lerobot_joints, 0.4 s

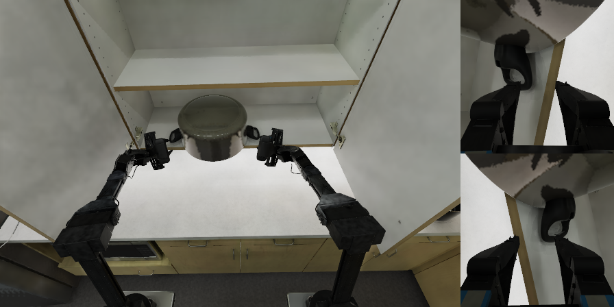R joints 7 17 1 -111 -27 41, 586 -136 386, 74 51 -44, 61 -21 77, 40. L joints 6 16 2 114 -37 -36, 587 253 379, 74 -45 -50, -63 -21 -75, 39. Camera -90 -21 1077, 67 1 -74, -1 -100 -3
{"right_j1.pos": 7.3, "right_j2.pos": 17.0, "right_j3.pos": 0.7, "right_j4.pos": -111.3, "right_j5.pos": -27.0, "right_j6.pos": 40.6, "right_grip.pos": 53, "left_j1.pos": 5.9, "left_j2.pos": 15.8, "left_j3.pos": 1.6, "left_j4.pos": 113.6, "left_j5.pos": -36.6, "left_j6.pos": -36.5, "left_grip.pos": 51}

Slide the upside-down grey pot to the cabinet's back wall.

{"right_j1.pos": 7.8, "right_j2.pos": 14.9, "right_j3.pos": 4.0, "right_j4.pos": -107.2, "right_j5.pos": -26.7, "right_j6.pos": 37.6, "right_grip.pos": 53, "left_j1.pos": 6.7, "left_j2.pos": 12.8, "left_j3.pos": 4.4, "left_j4.pos": 110.9, "left_j5.pos": -36.2, "left_j6.pos": -34.9, "left_grip.pos": 53}
